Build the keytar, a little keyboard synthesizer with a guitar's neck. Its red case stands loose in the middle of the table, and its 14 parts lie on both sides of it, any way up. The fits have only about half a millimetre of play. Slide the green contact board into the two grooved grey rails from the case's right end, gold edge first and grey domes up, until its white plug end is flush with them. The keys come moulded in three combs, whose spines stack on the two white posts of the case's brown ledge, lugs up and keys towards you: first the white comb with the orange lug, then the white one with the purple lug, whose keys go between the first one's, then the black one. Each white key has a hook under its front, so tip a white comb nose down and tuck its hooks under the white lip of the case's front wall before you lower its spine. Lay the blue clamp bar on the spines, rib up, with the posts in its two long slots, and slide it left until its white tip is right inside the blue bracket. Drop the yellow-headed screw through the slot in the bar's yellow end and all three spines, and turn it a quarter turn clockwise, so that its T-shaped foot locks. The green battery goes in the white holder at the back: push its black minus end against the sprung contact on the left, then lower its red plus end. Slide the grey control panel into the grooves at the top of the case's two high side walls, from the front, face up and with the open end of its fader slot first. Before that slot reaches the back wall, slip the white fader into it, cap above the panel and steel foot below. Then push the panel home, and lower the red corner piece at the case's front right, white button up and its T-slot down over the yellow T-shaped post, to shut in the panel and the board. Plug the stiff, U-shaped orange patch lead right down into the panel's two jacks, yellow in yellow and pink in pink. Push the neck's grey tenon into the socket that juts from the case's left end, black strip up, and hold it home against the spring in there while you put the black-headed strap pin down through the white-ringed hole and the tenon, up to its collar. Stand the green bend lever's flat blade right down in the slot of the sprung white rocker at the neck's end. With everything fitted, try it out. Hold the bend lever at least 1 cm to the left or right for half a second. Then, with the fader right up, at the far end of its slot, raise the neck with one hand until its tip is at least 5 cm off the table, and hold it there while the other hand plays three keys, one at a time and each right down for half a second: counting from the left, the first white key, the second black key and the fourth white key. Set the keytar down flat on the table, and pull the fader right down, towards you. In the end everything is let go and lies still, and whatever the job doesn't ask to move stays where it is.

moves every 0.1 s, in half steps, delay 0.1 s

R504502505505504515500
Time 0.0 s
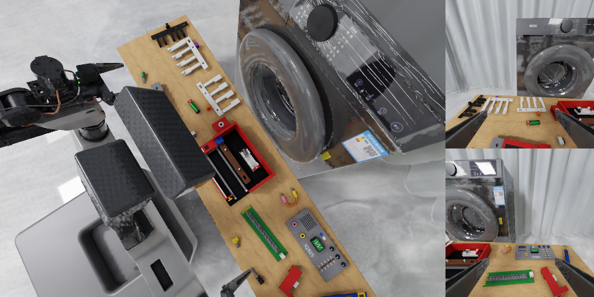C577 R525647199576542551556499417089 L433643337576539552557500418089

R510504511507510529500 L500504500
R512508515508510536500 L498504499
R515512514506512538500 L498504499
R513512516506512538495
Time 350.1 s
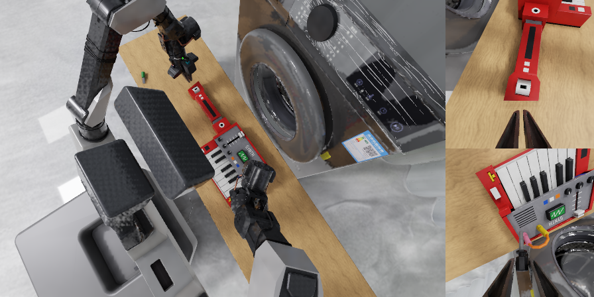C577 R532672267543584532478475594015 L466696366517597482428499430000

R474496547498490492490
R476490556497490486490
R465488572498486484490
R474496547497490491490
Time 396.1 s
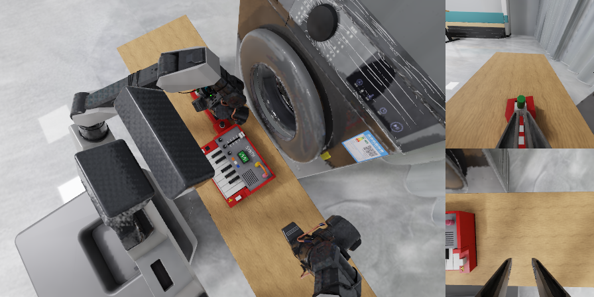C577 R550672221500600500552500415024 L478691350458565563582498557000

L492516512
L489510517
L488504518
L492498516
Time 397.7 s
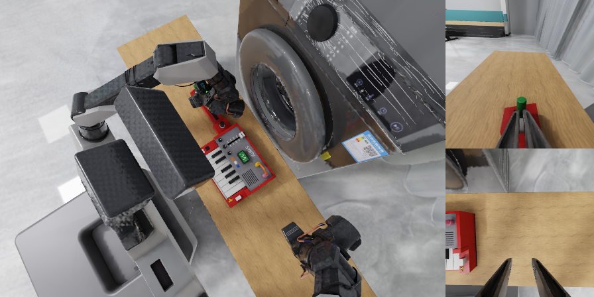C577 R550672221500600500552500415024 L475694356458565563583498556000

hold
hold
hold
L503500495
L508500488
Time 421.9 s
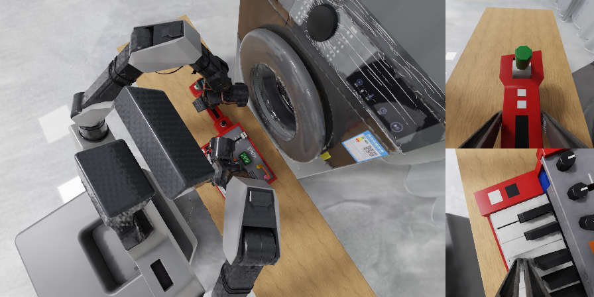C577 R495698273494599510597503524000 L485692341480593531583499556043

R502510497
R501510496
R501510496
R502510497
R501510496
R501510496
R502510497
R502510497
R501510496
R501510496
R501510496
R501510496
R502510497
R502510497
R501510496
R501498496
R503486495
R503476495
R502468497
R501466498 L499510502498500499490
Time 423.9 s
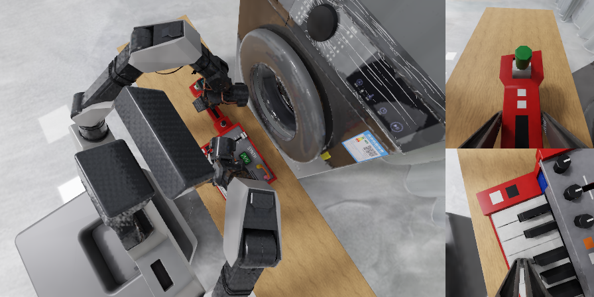C577 R496696271494599509597504524000 L485692341479593531583499556043

R500462500 L499518502495500497490
R501472503 L497526501493500496490
R501482506 L497526501493500496490
R499490504 L497526501493500496490
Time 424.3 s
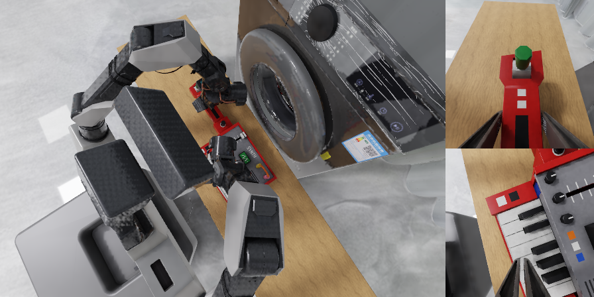C577 R496692271494599509597504524000 L484695341481594529583499556043

R499494502 L499526502493500496490
R499494502 L499526502495500497490
R499494502 L499524502494500498490
R499494502 L500524500495500497490
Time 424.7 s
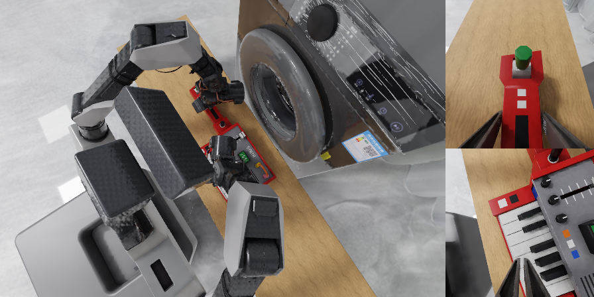C577 R496691271494599509597504524000 L484699342484595526583499556043

R499496502 L500524500495500497490
L498520499495500497490
L500518500
L500516500497500498490
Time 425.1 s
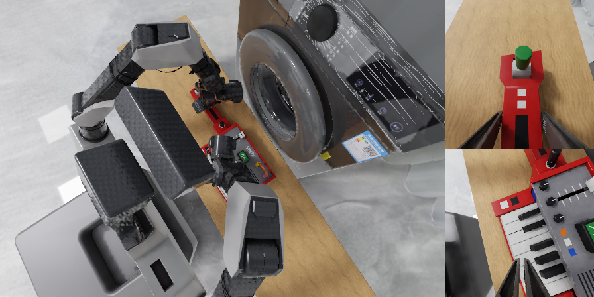C577 R495691271494599509597504524000 L484702342485596523583499556043

L501516498
L501512498
L501510498
L501510498
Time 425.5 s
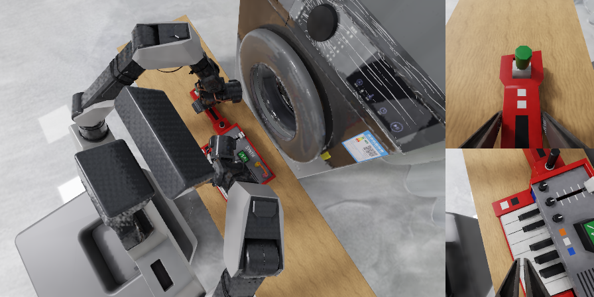C577 R495691272494599509597504524000 L484703342486596522583499556043

L503510499
L501510498
L501508498497500501514
L501508498497500501514
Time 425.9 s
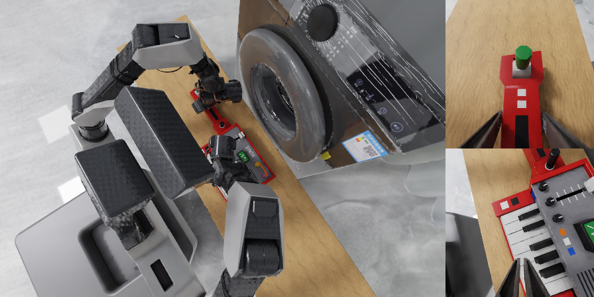C577 R495691272494599509597504524000 L484703342486596522583499556044

L498504499497500501510
L492504495
L492502495
L493502496
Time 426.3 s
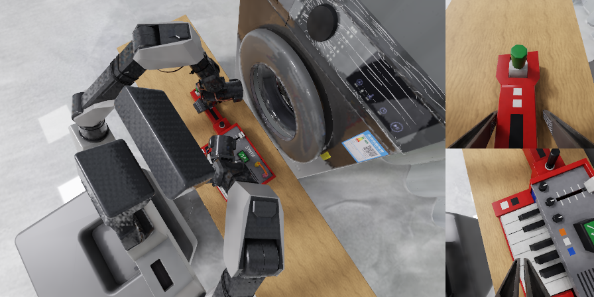C577 R495691272494599509597504524000 L485704343488597522582497557055

L494500498
L498488496
L500476493
L505468492
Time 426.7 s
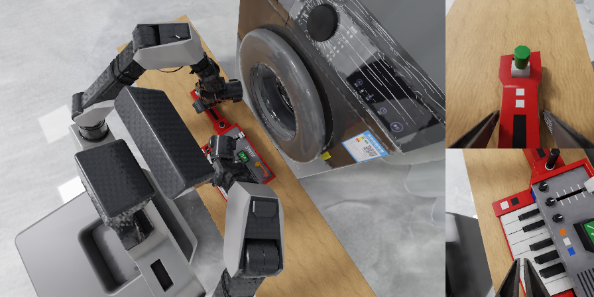C577 R495691272494599509597504524000 L484703342486597522582500557055

L510466492
L507470493
L506476494
L506480494
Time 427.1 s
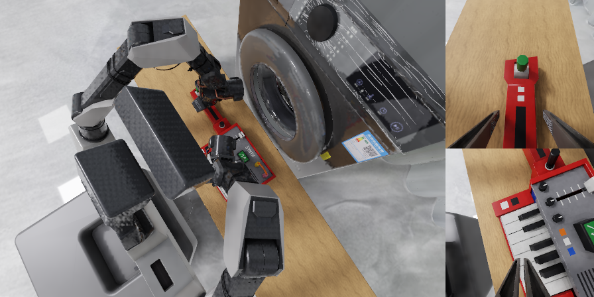C577 R495691272494599509597504524000 L485698341486597521582499557055

L506480494
L504480493
L505480496
L505486496
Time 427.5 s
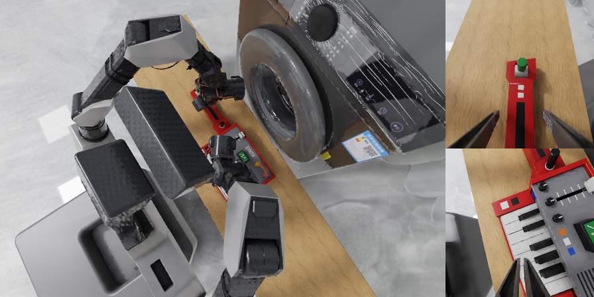C577 R495691272494599509597504524000 L485695340486597521582499557055

L504492498
L501496498
L501496498
L501496498
hold
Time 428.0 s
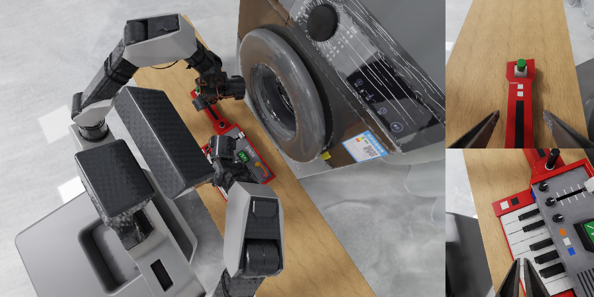C577 R495691272494599509597504524000 L486694340487597521582499557055

hold
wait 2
L523488484493500493500
L545476467485500483500
L541478470487500484500
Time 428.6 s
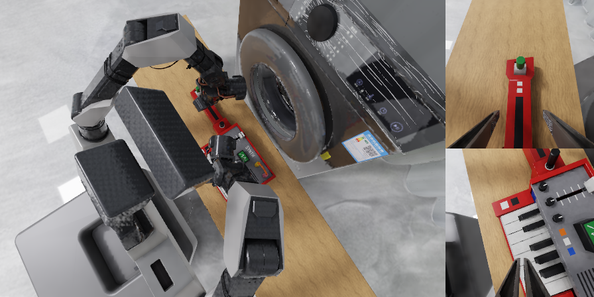C577 R495691272494599509597504524000 L488692338489598518582498557055

L544484469487500484460
L555492460483500482460
L551496462485500483472
L552498460485500483477
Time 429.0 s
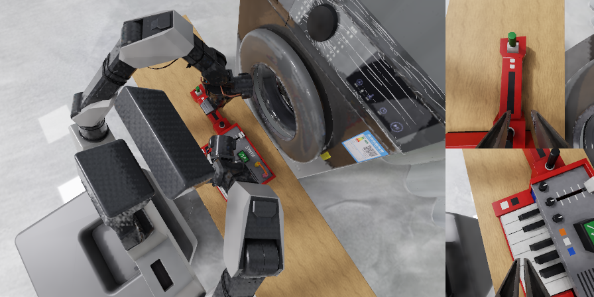C577 R495691272494599509597504524000 L498688330502600507582494557016

L557496456482500481484
L552496460483500482495
L551496462485500483500
L552498460483500482500
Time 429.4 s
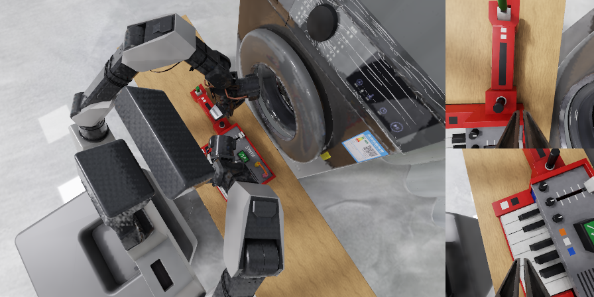C577 R495691272494599509597504524000 L507687324513599497581491558000

L551498462485500483500
L529500478492500490500
L524500482494500491500
L525500480491500492500
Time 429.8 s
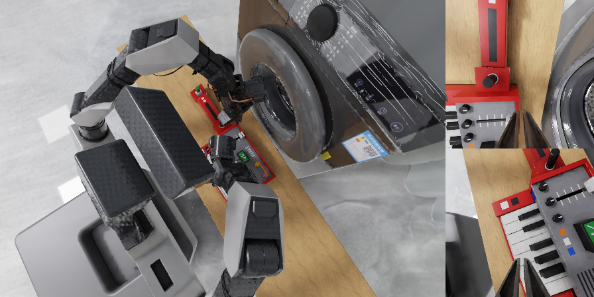C577 R495691272494599509597504524000 L516686318523597489579488560000

L523502479491500492500
L521502483493500493500
L516502487494500494500
L515502488496500495500
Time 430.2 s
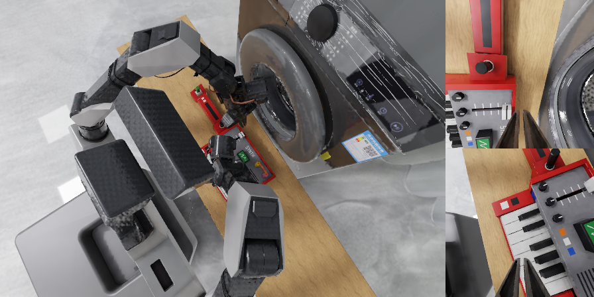C577 R495691272494599509597504524000 L519686315528595484579487560000

L515502488496502495500
L515502488494502494500
L515502488493500496500
L508502491
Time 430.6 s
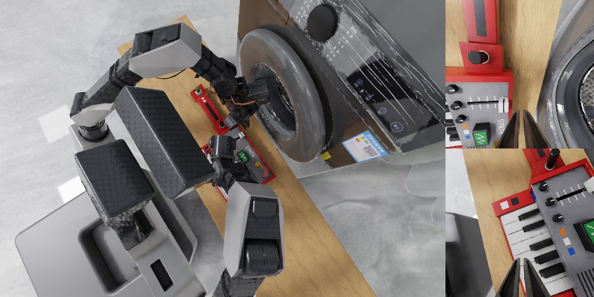C577 R495691272494599509597504524000 L522685313531593482578486560000

L503504495
L502502497
L501504498
hold
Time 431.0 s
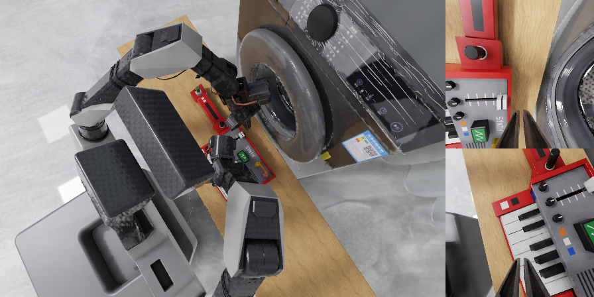C577 R495691272494599509597504524000 L523685312532593481578486561000

L499504497
hold
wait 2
L497512498
L495524497500502500500
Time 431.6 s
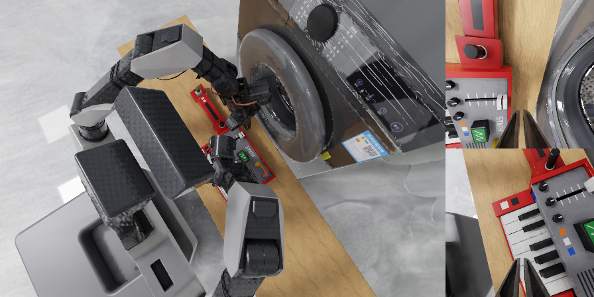C577 R495691272494599509597504524000 L523686312531593480578486561000

L491530496
L489530498
L489516495
L487504491
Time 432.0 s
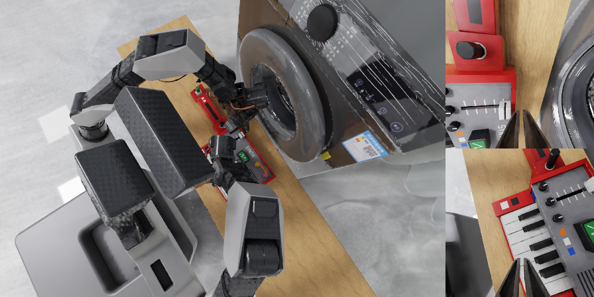C577 R495691272494599509597504524000 L521691311531593480579487560000

L482498488
L479494484
L477494485
L475496484
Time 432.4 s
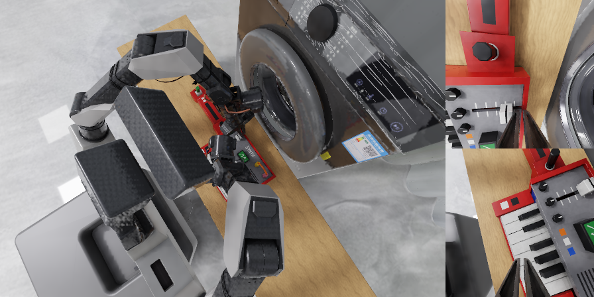C577 R495691272494599509597504524000 L517691308531593479579487560000

L475496484
L478496486
L485496490
L487498494
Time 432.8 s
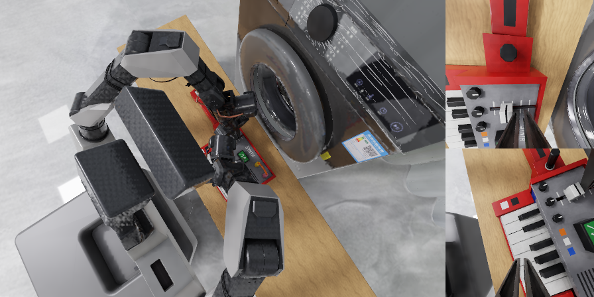C577 R495691272494599509597504524000 L513691305530593479579488560000

L487498494
L486498493
L493496496
L495496497
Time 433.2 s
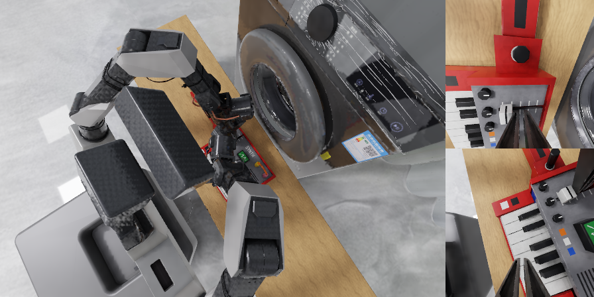C577 R495691272494599509597504524000 L511691304530593479579487560000

L495496497
L495496497
hold
hold
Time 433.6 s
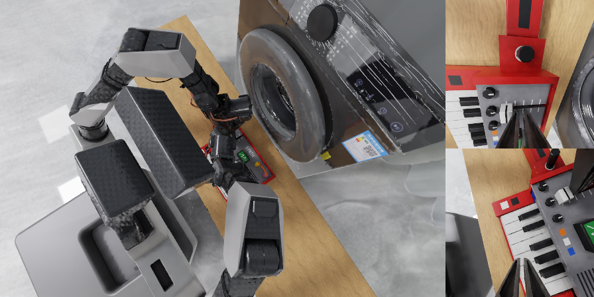C577 R495691272494599509597504524000 L510691303531593479579487560000

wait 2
L504490505
L507482507
L509464508
L510450507
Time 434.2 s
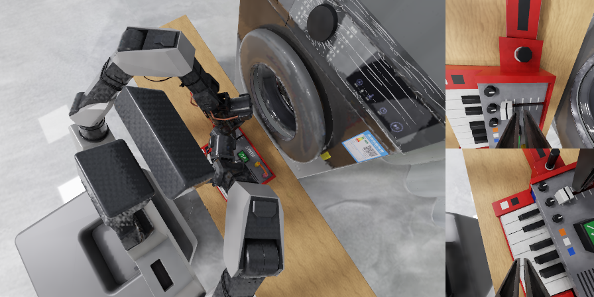C577 R495691272494599509597504524000 L510688304530593480579488560000

L508462505
L506482502
hold
hold
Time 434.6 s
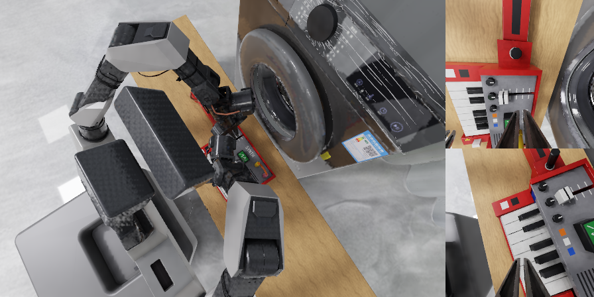C577 R495691272494599509597504524000 L512683304532593480579486560000

hold
R500478500500500500525 L499478502502502501525
R500454500500500500525 L499456502502502501525
R502438504502500501540 L504438501499500497540
R501436506503500499528 L507434500499500494528
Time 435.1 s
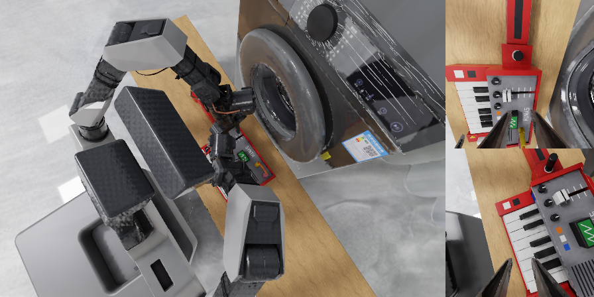C577 R495685271494599508597504524034 L511677304530593480580488559033

R502460504503500499516 L504458501499500497516
R499482504 L504482501
hold
hold
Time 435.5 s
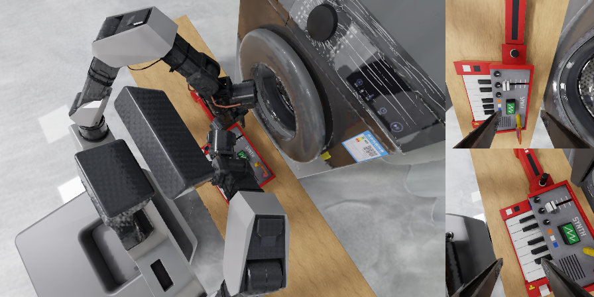C577 R496679272494599510597503524050 L511672304531593479579487559049

hold
hold
hold
hold
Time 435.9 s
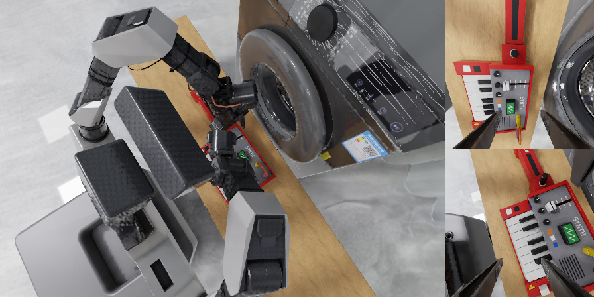C577 R496679272494599510597503524050 L511672304531593479579487559049

hold
hold
hold
hold
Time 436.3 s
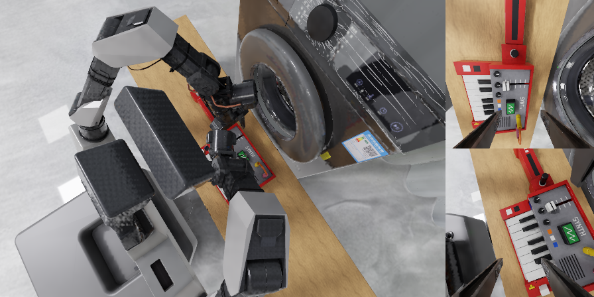C577 R496679272494599510597503524050 L511672304531593479579487559049

hold
hold
hold
hold
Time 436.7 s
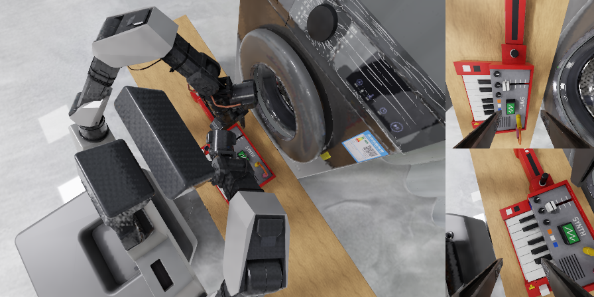C577 R496679272494599510597503524050 L511672304531593479579487559049

done
